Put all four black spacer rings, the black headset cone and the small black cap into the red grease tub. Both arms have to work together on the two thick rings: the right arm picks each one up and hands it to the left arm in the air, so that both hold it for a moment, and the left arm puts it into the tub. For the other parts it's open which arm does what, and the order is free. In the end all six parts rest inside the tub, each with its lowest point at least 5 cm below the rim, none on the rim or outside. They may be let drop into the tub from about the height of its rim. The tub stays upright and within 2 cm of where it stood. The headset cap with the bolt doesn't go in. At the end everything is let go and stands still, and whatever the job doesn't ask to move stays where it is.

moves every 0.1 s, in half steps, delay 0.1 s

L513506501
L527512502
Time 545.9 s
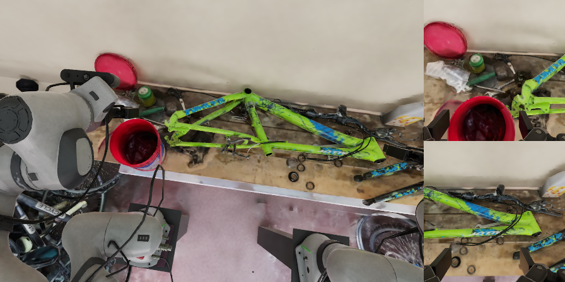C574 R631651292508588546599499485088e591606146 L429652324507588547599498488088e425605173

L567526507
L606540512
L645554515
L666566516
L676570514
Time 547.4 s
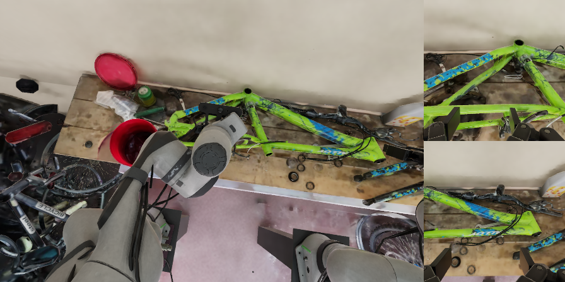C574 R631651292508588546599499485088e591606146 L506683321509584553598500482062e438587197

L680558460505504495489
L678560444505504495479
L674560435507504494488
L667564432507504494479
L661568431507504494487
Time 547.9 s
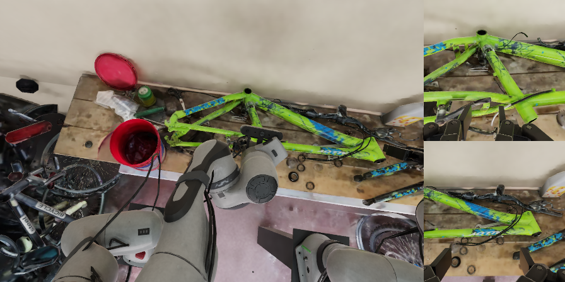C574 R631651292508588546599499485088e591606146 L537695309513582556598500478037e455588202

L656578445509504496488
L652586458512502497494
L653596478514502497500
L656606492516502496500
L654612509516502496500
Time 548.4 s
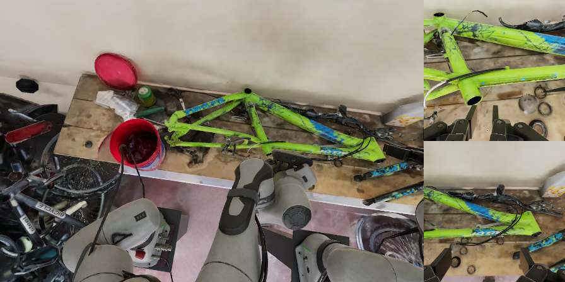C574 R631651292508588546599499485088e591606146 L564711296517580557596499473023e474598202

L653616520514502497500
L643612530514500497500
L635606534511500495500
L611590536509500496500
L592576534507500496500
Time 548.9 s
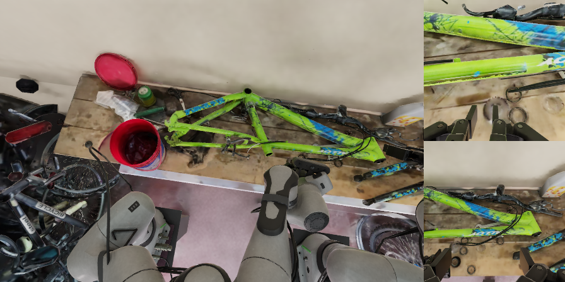C574 R631651292508588546599499485088e591606146 L586730297518576562596501471023e494618202

L564554528
L546536520
L532520513
L524510505
L519506502497496497500
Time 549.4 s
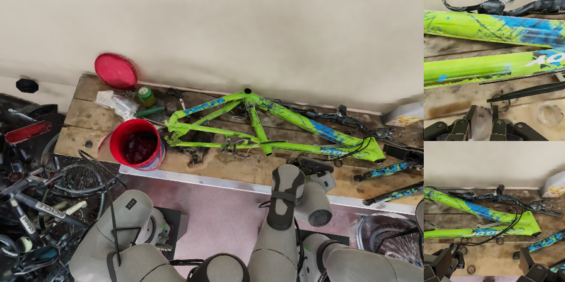C574 R631651292508588546599499485088e591606146 L594738301519574565595502469023e501630204

L516506500497496497500
L513506501497496497500
L511508502497496497500
L509508502
L506506501
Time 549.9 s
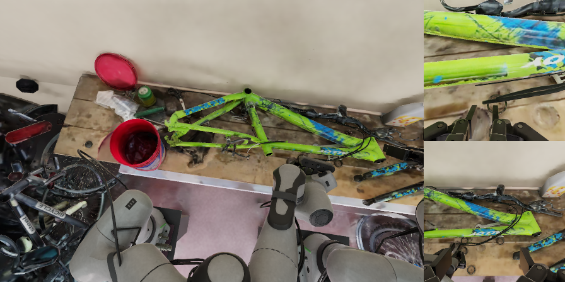C574 R631651292508588546599499485088e591606146 L595738301520574564595501470023e501631205

L504504501
hold
hold
hold
hold
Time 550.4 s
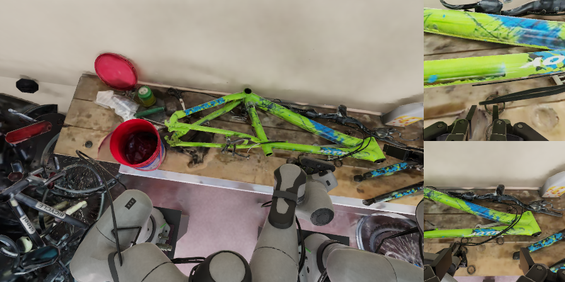C574 R631651292508588546599499485088e591606146 L596739302520574564596500471023e502632206

hold
L499502504
L500506508
L500506510
L503508514
L506510515
L505508513
L507510513
L508510515
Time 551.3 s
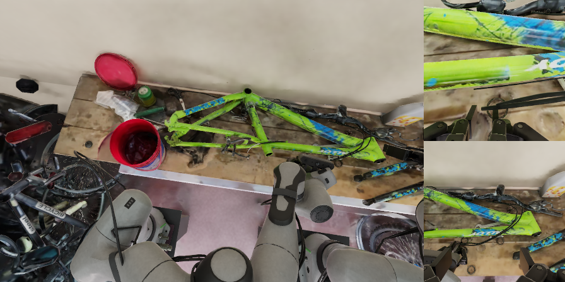C574 R631651292508588546599499485088e591606146 L596741304519574564596500472023e503632207

L509508510
L509510512
L509510512
L509508510
L509510512
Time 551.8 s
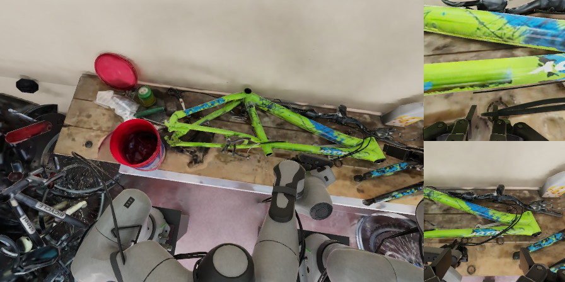C574 R631651292508588546599499485088e591606146 L596742306518575564596500472023e504634209

L511512512
L511510510
L510510508
L509510504
L509510502
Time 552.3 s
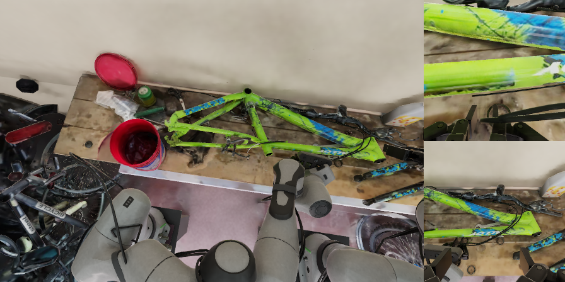C574 R631651292508588546599499485088e591606146 L596744308518575564596500473023e505636210

L508508500
L509508502
L509506502
L509506502
L509506502
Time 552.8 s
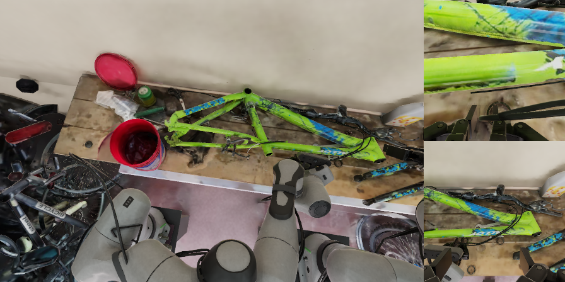C574 R631651292508588546599499485088e591606146 L596746307517575564596501473023e505637210

L509506502
L509506502
L509508502
L509510502
L509514502
L509518502
L506522501
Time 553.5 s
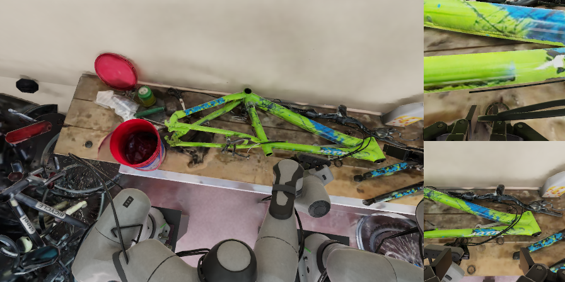C574 R631651292508588546599499485088e591606146 L596747308518575564596501473023e505638210

L500500500500500500500
L500500500
hold
hold
L500500500500500500476
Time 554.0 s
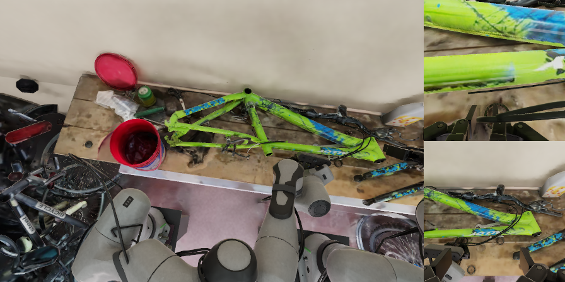C574 R631651292508588546599499485088e591606146 L597747308518575564596500473023e506638210

L500500500500502500476
L500500500500502502479
L500500500500502502488
L500500500500502502495
L500500500500502502495
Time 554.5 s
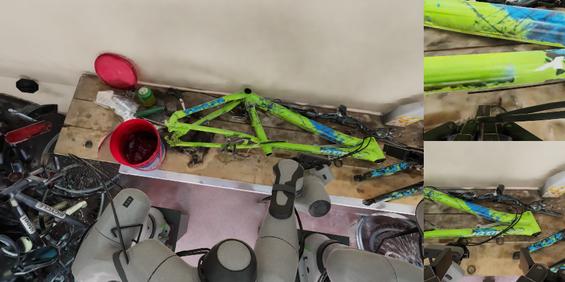C574 R631651292508588546599499485088e591606146 L597747308518575564596500473004e506638210

L500500500500502502495
hold
hold
hold
hold
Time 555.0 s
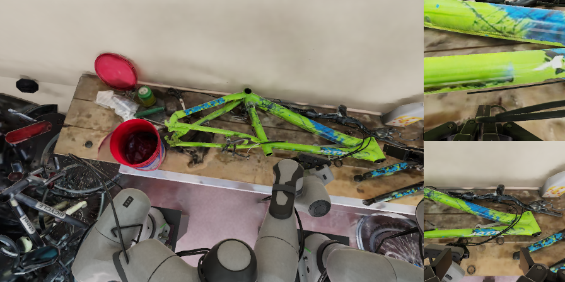C574 R631651292508588546599499485088e591606146 L597747308518575564596501472004e505638210

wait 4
L496494493
L495488487
L486468468
L480446449
R495514497494500501500 L460410433
R493526496488498501500 L439380424
R481564488474496502500 L409358427
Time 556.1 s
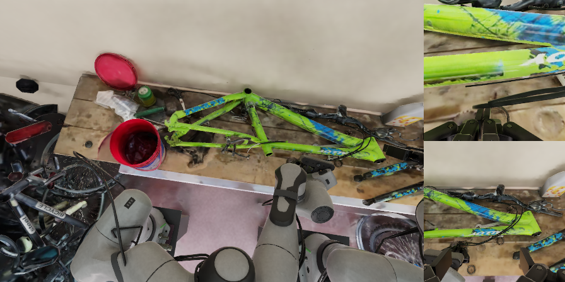C574 R631652291508589546599499485088e591605147 L597741303519574565596501471004e502634205

R472594484460492503500 L385348432496496499495
R460628481444490505500 L362350446494496499495
R456650479434488507500 L346358456492496502495
R452664478430488506493 L328372468490498502495
R450668479428488507493 L320384477489500505495
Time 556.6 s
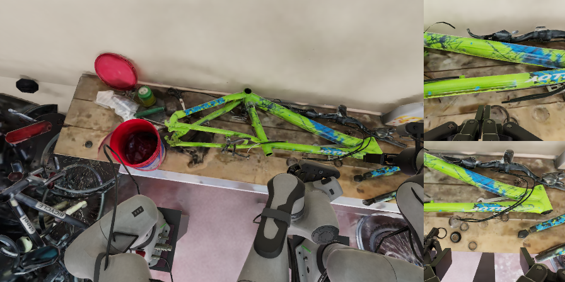C574 R625671286504598521600498491088e594596156 L584712294519571568596500473004e485616192

R448672479434490507483 L310398489489500505495
R448672481440492506489 L307412494489500505495
R447672486456496504480 L305430503487502505495
R445676492468498503489 L307442508489502505495
R442674491482500504486 L309456516487504505495
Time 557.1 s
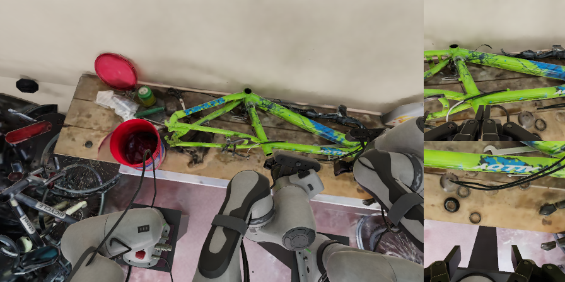C574 R617702280501599485600499499064e600580185 L555686296518572567597500474004e458599186

R443672485490502502495 L311464520485506508495
R451654483 L311470526479508509495
R459636481 L309474528476508510495
R470602486 L306478531472510511495
R479578490 L304484530468510514495
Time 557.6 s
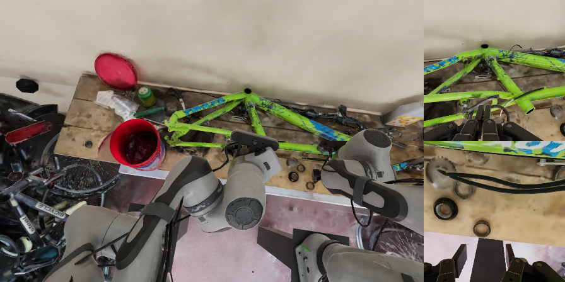C574 R609731277501598479600499500055e603577212 L523674304517579559596501471004e431592187

R485546497 L307494525466512514495
R488526501 L310502522466512512495
R489510505 L313514519468512512495
R491502506 L313524517468514512495
R491500506 L309538516469512516495
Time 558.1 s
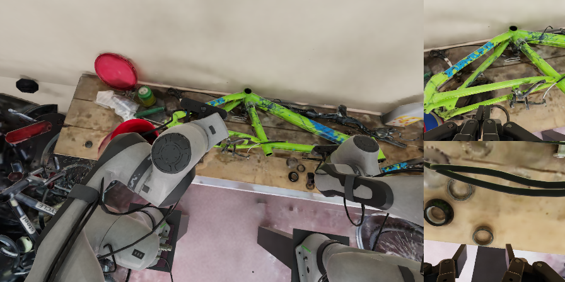C574 R608739275500597478600499500055e604578222 L488668312514590540594501465004e414595186

R491500506 L305548517467512518495
R491500504 L307564510467512518495
R492500502 L312574505465512518495
R496500499 L322588495465512518495
L328600487463510519495
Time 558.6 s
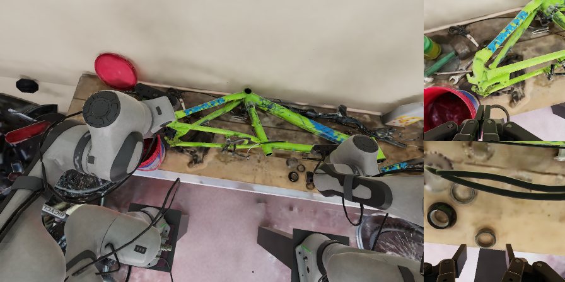C574 R607739276500598479600500498055e604578222 L454673315510597523591500459004e414595185

L347612478463510519495
L364618470465510518495
L399622470471510515495
L425622470474508512495
L456608478484506510495
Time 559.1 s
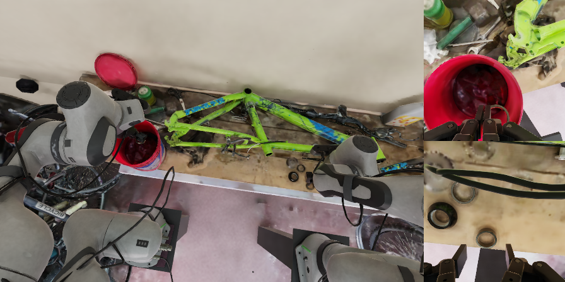C574 R607739276500598479600500498055e604578222 L429688313504600506589499455004e418589193

L474596484490506509495
L485572487494506508495
L491554488495504505495
L491540488497504505495
L491534488497504505495
